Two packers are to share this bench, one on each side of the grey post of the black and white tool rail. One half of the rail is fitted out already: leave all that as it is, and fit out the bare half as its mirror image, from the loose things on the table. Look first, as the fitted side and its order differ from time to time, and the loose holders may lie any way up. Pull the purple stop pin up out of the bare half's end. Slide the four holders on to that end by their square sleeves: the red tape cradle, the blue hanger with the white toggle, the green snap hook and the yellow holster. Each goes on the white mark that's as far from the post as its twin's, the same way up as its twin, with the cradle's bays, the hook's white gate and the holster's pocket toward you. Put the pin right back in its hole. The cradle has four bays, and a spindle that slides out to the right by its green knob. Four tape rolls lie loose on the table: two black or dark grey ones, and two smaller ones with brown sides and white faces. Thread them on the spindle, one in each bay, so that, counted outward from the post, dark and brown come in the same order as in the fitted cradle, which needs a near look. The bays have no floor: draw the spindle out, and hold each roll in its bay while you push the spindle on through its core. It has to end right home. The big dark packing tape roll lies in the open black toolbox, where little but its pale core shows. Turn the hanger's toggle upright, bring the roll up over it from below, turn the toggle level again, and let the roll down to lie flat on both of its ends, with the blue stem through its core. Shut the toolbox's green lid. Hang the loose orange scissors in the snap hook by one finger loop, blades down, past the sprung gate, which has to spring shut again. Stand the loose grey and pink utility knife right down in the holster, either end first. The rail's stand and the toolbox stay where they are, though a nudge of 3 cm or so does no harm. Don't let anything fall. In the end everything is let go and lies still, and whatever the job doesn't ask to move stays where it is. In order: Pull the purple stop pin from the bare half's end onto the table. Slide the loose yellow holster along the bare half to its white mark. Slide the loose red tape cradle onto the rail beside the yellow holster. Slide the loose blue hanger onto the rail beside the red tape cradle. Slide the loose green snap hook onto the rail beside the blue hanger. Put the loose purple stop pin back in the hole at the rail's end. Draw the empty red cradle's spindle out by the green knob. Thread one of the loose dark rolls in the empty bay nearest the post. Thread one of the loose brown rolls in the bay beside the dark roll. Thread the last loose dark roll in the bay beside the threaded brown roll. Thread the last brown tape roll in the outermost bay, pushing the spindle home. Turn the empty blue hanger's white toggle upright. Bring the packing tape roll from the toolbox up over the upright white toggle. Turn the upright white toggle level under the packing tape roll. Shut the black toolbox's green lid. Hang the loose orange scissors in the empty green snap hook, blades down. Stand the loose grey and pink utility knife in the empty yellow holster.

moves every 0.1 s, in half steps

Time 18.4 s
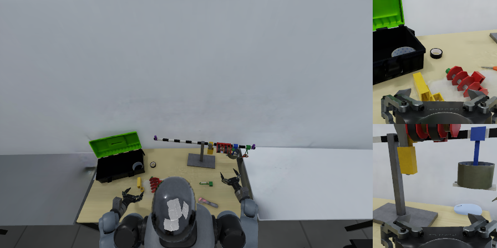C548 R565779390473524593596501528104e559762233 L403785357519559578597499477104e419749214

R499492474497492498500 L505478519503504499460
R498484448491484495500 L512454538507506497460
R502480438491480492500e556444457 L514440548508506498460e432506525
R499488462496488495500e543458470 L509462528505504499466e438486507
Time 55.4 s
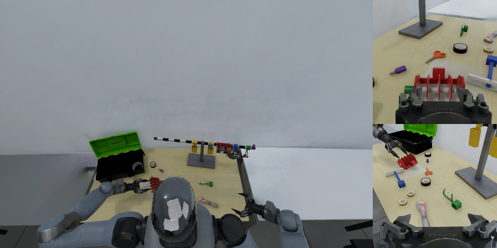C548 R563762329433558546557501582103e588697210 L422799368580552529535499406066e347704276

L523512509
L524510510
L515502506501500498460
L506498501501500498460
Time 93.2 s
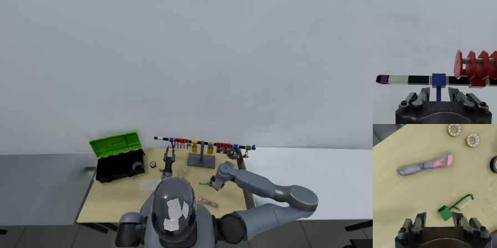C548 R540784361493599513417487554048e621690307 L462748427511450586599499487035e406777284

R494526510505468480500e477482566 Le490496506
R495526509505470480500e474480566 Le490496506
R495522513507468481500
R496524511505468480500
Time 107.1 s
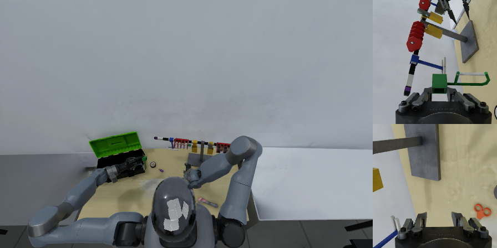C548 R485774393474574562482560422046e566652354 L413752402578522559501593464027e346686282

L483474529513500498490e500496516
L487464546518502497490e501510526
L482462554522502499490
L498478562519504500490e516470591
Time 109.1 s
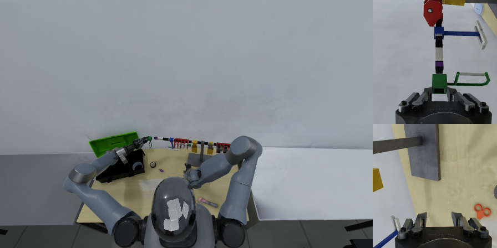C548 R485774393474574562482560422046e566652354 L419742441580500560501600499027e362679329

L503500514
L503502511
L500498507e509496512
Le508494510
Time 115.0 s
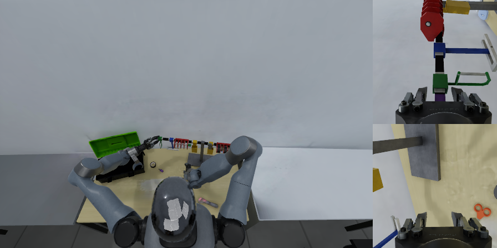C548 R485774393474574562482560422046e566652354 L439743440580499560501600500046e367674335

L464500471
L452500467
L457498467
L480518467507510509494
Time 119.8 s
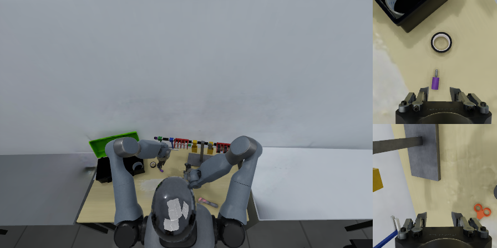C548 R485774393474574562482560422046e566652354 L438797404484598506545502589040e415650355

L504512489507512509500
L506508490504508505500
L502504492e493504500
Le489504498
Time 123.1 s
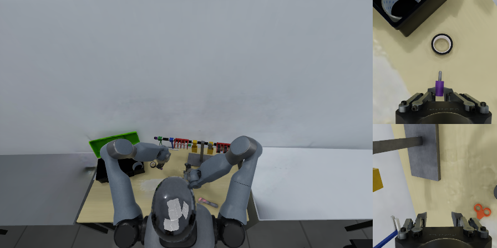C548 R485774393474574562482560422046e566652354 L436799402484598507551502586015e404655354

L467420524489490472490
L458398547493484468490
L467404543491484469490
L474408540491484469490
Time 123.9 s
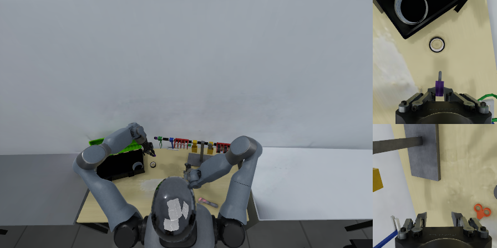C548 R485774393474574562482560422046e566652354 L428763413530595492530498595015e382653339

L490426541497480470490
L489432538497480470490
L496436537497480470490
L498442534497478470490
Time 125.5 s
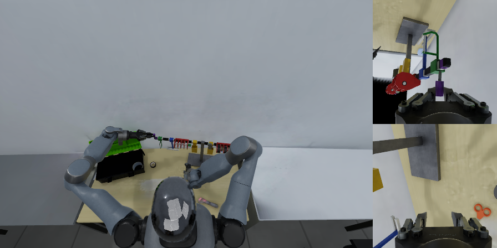C548 R485774393474574562482560422046e566652354 L432729437590536526472500596015e364673330

L505496508503494488490
L504500505503494488490
L506498510502492485490
L506502510503490483490
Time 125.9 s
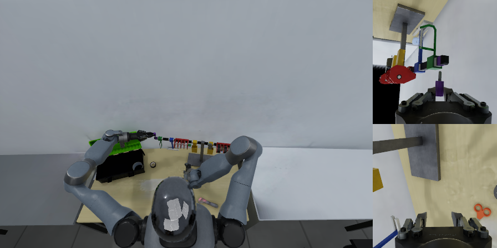C548 R485774393474574562482560422046e566652354 L433728439591526532466502594015e362676328

L506500510504492486490
L503502502501496491490
hold
hold
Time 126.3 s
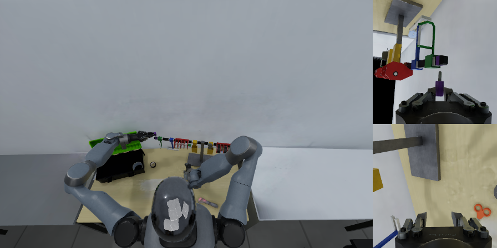C548 R485774393474574562482560422046e566652354 L434729440591520535464503593015e361678328

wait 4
L498506499
L498512499
L497516501
L499514502
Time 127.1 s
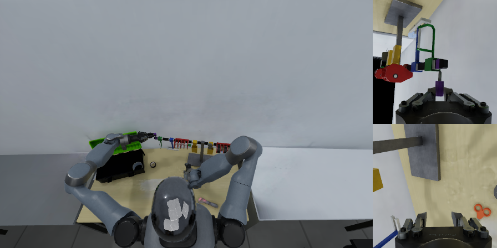C548 R485774393474574562482560422046e566652354 L434731440591520535464503593015e361679328

L499514502
L499512502
L499514502
L500514500
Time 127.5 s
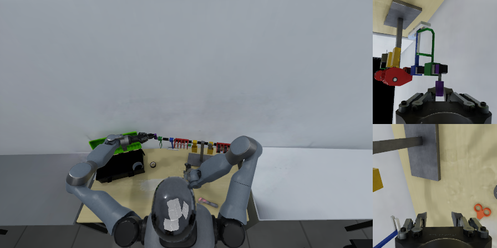C548 R485774393474574562482560422046e566652354 L434733440591520535464503593015e361680329

L500512500
L500512500
L500514500
L500514500
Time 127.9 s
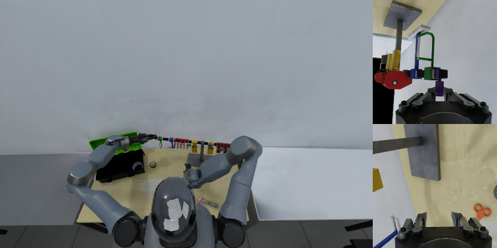C548 R485774393474574562482560422046e566652354 L434735440591520535464503593015e362681330

L500508500497500501519
L500504500497500501519
L500502500499500502516
L499500502500500500505
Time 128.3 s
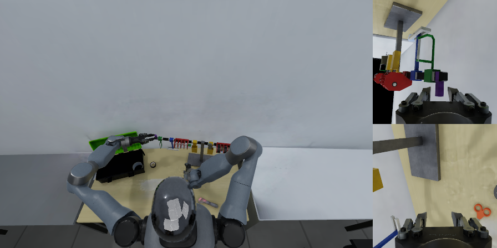C548 R485774393474574562482560422046e566652354 L434736440591520535463503593033e362681330

hold
hold
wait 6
R508472510504498500494 L484496492
R518446520509496501494 L469494486
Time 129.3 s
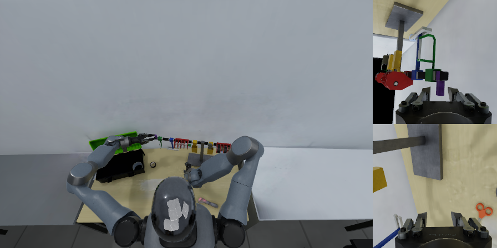C548 R486773393473573563483560422045e567651353 L433736439592520535464504593033e362681330

R522444522509496501495 L464492490
R522446522508494502500 L467492489
R522438525510494503500 L463490487
R522442522508496502500e530462450 L464492490
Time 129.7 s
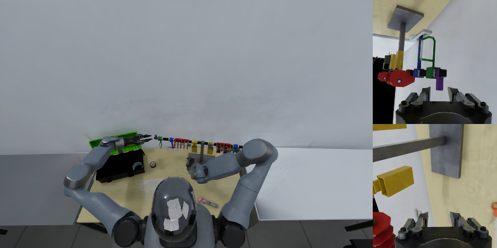C548 R490759399469568566485566426041e576642341 L425734436592520535464504593033e359680325

R522436525511494502500e532460442 L510472487487490506488
R529420534512494503500 L554452483475482511488
R530422532512494503500 L577442472479484508492
R525428529512494503500 L568462468480486509500
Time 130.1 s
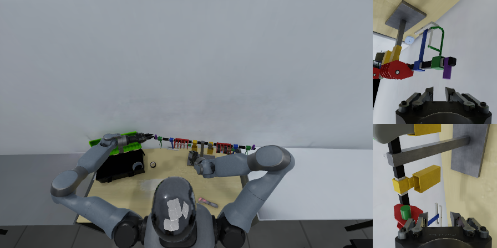C548 R495744404464562570489571431040e584636329 L432727434584533543450514586022e356673315

R520444521508496502500 L550476471483488509500
R521442524510496503500 L549476473488488509500
R523436528510496503500 L546484474484484511500
R523442528510496503500 L546484474485488510500
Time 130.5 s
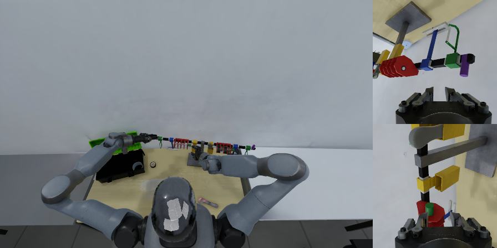C548 R499733408460557572490575435040e590634319 L440724430576544548439520577022e354669309

R512466519506498501500 L550486471486484512500
R508492507 L551492470483478518500
L560492461484478519500
L555498463484476519500
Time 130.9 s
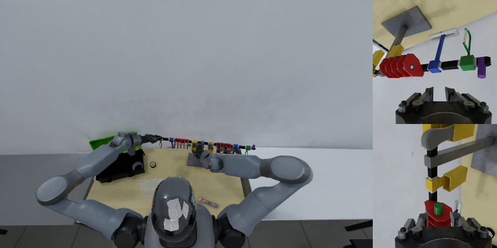C548 R500730410460556572490576436040e591633316 L449723426560559555423521561022e357662308

L554506460483478520500
L550506462485476521500e549420523
L546508467488474521500e564412526
L542512469489474522500
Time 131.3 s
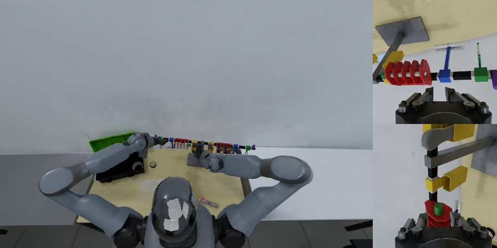C548 R500730410460556572490576436040e591633316 L457724420542571557412517544022e365648312

L524510479495486513500
L524506484496490511500
L520510486493480512500
L528506484495484513500
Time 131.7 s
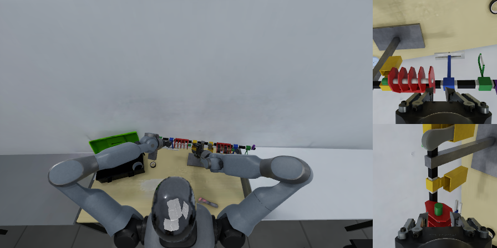C548 R500730410460556573490576436040e591633316 L463727416525578557405509529022e378637318

L513504489498492508500
L510502494499494506500
L509504493497490505500
L513502494499490506500
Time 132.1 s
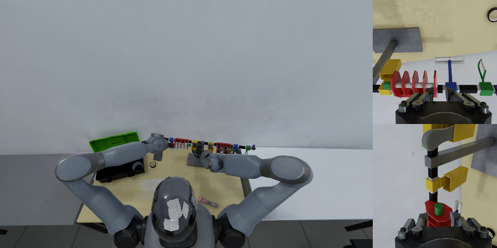C548 R500730410460556573490576436040e591633316 L465728414517580557403505522022e385633321

L508502495499492506500
L509502496497494505500
L507502497498492503500
L509502496500492504500
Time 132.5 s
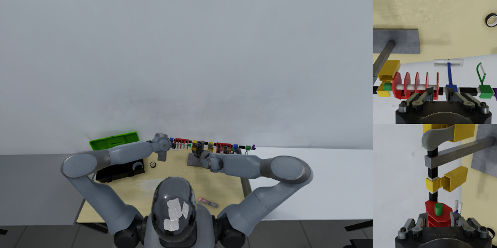C548 R500730410460556573490576436040e591633316 L467729412511582556401502517022e391630323

L507504497500496504500
hold
hold
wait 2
R487514518503500499500 L500520512
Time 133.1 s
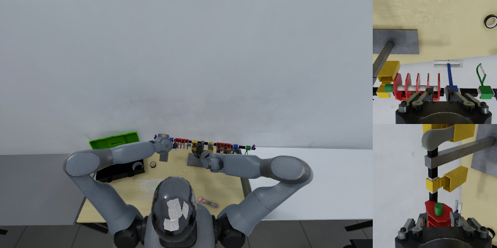C548 R500730411460555573490576436040e591633317 L468730413510582557401501516022e393629325

R477528535 L502542524503500499500
R478528529 L501542522
R485516521 L501530514
R487512518 L502518515
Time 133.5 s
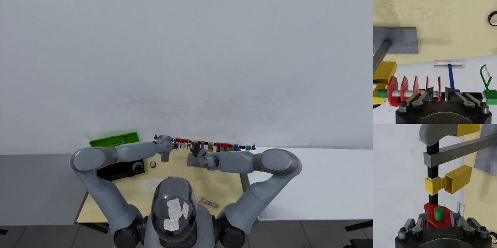C548 R497735416460555573490577437040e586635325 L468737417510581557401501516022e395632329

R487514518 L501520514
R491508511502500501460 L500512507500500500478
R495502504502500501460 L499504502498500499478
R497500498500500500473 L500500500501500498488
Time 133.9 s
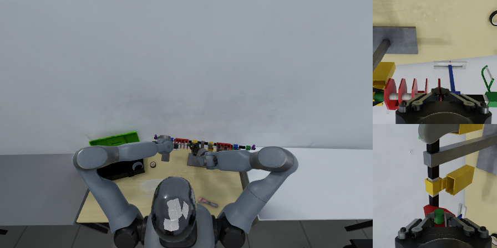C548 R496736418461555574490577437018e585636328 L468739418510581557401502516004e396633331

R495500497500500500483
R497500498500500500483
R497500498500500500483
R516500496
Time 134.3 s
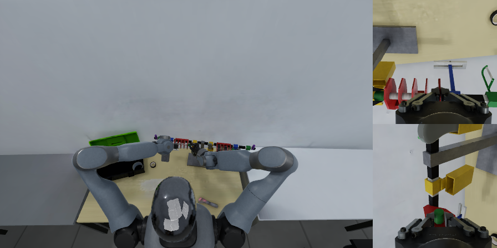C548 R497736418461555574490577437018e586636327 L468739418511581558401502515004e396633331

R537500492
R547500491
R547502491
R550502490
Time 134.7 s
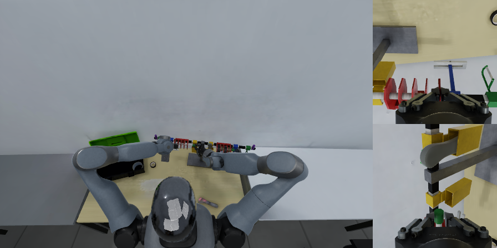C548 R506736416461555574490577437018e592636321 L468739418511581558401502516004e396633331

R550502490
R545502492
R537502492
R530502492
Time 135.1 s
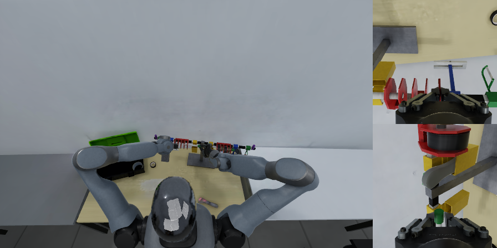C548 R515736415461555574490577437018e597638314 L468739418511581558401502516004e396633331

R516502496
R514502497
R515502495
R515502495
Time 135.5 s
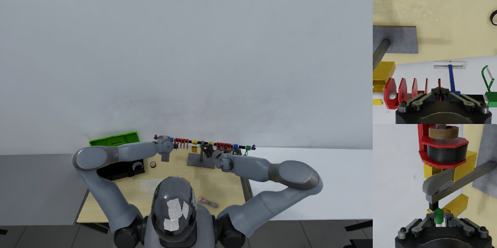C548 R518736415461555574490577437018e599638311 L468739418511581558401502516004e396633331

R512502496
R511502497
R511502497
R512502496
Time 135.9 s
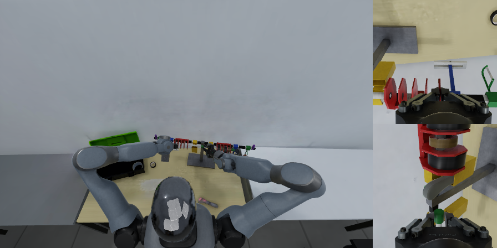C548 R520736414461555574490577437018e600638309 L468739418511581558401502516004e396633331

R509502496
R504504498
R503504499
R503504499
R503504499
R503504499
R503504499
R503504499
R503504499
R503504499
R503502499
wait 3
L499500502499500502519
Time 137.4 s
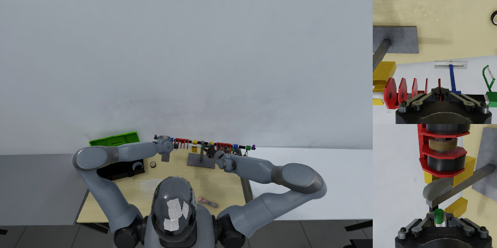C548 R521736414460555574490577437018e601639308 L469739418511581557401502516005e396633331

L499500502499500502519
L501498503500500500514
L504498500
L504498500
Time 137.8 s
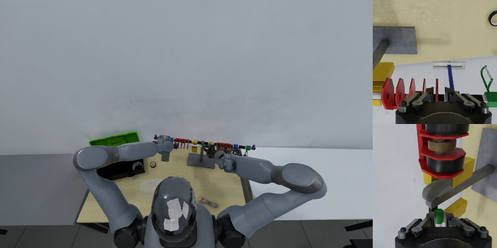C548 R521736414461555574490577437018e601639308 L468739418510581557401501515021e396633331

L504498500
L504500500
L503482488
L499462474
L500452469
L500456469
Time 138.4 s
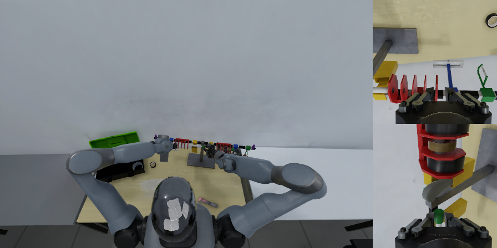C548 R521736414461555574490577437018e601639308 L467732413510581557401501515021e393630326

L483496469507500500540
L469536470514500499540
L462564459511502502536
L482542471504502500517
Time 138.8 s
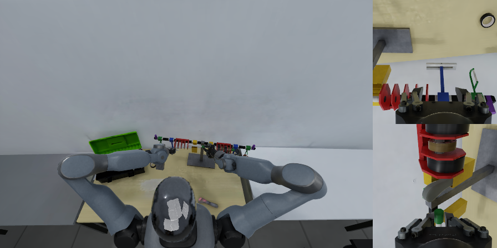C548 R521736414461555574490577437018e601639308 L461736409510576564401500515064e387632322

L482542475504500500507
L472548481512500500500
L462568466512500500500e476532516
L480544474e483524513
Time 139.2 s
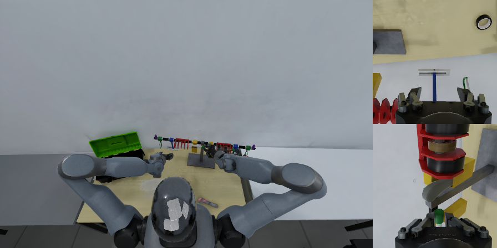C548 R521736414461555574490577437018e601639308 L455745405509570571401499514068e384636324

L479546476503498499500
L470548487510496499500
L462570475509496501500
L481544482
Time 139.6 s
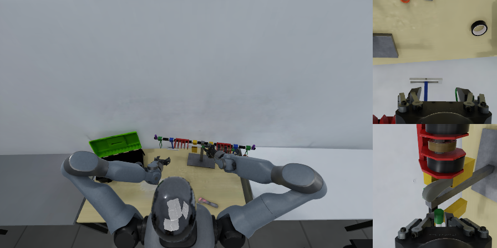C548 R521736414461555574490577437018e601639308 L449754403507565576401498512068e383641329

L480548483503496499500
L472552493511494497500e488554539
L462572482507494500500e480572546
L479548485
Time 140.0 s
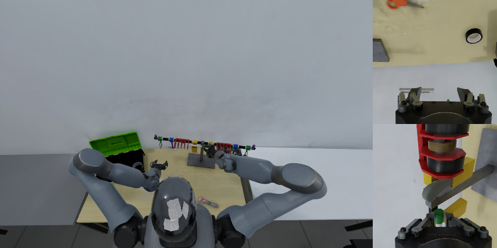C548 R521736414461555574490577437018e601639308 L444762402505559580400498508068e382649336

L478544489501494498500
L470550499508492498500e482572531
L461570495507490500500e473594533
L475548495504492498500
